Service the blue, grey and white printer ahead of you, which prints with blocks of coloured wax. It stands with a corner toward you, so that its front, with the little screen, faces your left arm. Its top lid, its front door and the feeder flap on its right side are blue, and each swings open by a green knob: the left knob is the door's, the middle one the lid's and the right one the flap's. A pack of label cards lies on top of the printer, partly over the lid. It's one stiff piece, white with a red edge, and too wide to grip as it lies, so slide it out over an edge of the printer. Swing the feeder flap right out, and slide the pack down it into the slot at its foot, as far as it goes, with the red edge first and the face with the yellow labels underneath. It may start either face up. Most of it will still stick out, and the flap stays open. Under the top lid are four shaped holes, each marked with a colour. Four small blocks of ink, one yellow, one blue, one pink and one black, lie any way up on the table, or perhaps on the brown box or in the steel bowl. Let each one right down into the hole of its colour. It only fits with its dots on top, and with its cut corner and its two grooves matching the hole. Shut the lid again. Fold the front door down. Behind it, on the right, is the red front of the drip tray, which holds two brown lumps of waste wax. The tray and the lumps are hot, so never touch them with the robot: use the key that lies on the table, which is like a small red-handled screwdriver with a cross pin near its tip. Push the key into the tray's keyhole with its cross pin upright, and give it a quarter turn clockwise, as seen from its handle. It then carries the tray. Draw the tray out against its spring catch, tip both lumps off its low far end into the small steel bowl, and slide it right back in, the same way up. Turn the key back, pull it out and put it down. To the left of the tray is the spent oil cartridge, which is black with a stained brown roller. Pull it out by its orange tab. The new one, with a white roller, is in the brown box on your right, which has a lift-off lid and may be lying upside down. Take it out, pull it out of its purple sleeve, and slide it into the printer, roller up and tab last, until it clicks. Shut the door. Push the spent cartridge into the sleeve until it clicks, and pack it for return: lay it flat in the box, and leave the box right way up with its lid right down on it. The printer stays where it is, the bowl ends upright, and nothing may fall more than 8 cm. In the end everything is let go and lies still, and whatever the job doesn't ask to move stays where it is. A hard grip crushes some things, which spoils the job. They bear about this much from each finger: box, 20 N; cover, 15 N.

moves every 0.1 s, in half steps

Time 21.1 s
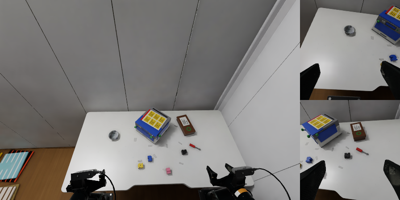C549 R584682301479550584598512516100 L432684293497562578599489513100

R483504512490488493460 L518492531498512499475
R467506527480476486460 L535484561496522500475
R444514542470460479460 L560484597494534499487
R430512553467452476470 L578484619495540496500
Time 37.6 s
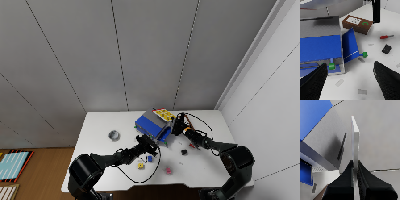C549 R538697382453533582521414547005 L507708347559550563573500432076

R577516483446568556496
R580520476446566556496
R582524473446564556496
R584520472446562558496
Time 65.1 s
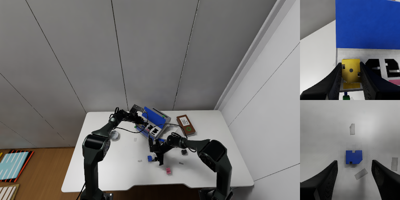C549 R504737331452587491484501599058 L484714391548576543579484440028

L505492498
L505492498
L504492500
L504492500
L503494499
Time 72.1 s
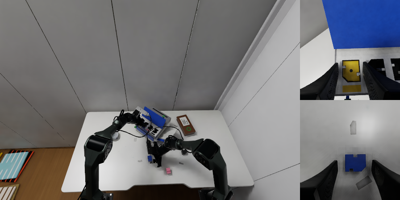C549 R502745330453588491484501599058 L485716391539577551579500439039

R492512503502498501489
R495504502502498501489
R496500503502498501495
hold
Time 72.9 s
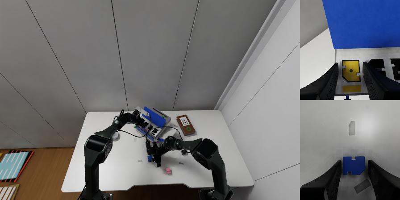C549 R501746331452588492483500599044 L485716391539577551579500439039

hold
hold
hold
hold
R500500500500500500482
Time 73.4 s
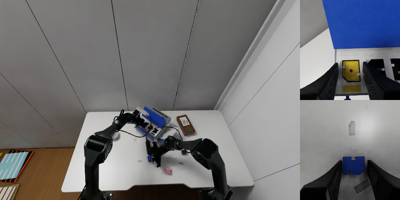C549 R501746331452588492483500599038 L485716391539577551579500439039

R500500500500500500482
R500500500500500500491
R500500500500500500491
R500500500500500500491
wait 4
R500482500 L506478501493486483505
R500464500 L513456500484474468505
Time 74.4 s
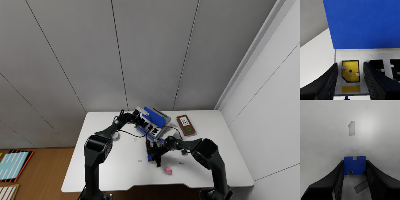C549 R501745331452588492484500599034 L486716391540577550581496442042

R500450500 L523426498474460448500
R499438497 L529400499469452434500
R502418501492514507490 L533382496464448427500
R505398507485528513490 L532374493461450424500
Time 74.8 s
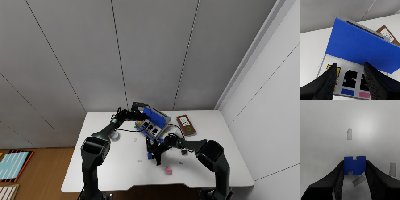C549 R501735332450587493488501599034 L491702390551570550586459469043

R511382532474550523490 L531378486457454424500
R519376558466566530490 L531382482453460422500
R525374576462574537490 L530392474448464424500
R526370584460576541490 L528400469444468427500
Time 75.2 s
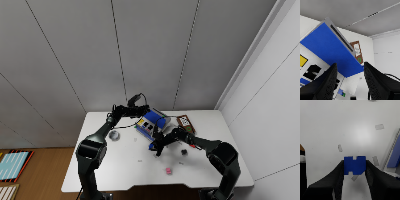C549 R503717342436577500522518596034 L496686387566559547564423505043

R532366586461574545490 L527412462439472429500
R536362586459572549490 L526420459436476430500
R543356582459566553490 L523430456433478432500
R545352577462562557490 L522440450429482435500
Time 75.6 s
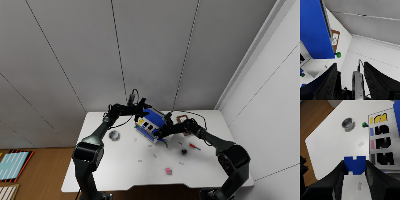C549 R510696357421560516550547573034 L501675382579546541528414544043

R544346570462558561490 L518452449426486438500
R542340565462554566490 L515458450423488439500
R517354548462540566490 L512460452422490441500
R493370532463530564490 L511458454421492442500
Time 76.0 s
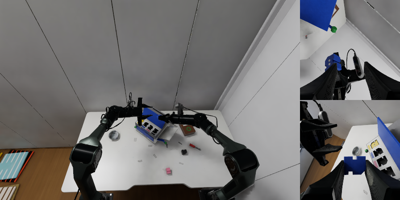C549 R515674369412536532547577543034 L504670374589534532496438578043

R479400516469518552490 L507456457428494446500
R473424505476508542490 L505456462435496451500
R479452497488502525490 L501462470450498461500
R488474492494498513490 L500468478461500470500
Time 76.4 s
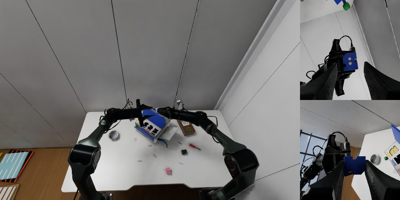C549 R512664372409522536533589530034 L505665370594522527480471594043

R495488493497496505490 L499476484478502481500
R496492494 L499482488489502490500
R497492492 L498486490496502494500
R497492492 L498486490
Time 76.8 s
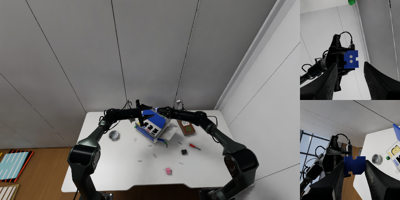C549 R511663371409521536532590529034 L505664369595519526478479595043

R498494495 L497488492
R499496497 L497488492
L499490493
L500494496
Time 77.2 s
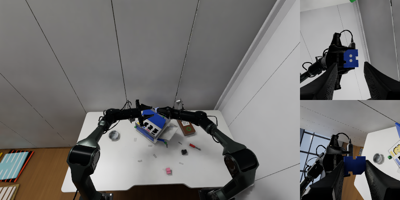C549 R511663371408520534531590529034 L505662368595517525479479595043

hold
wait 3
L511504505
L524506509
L532510516
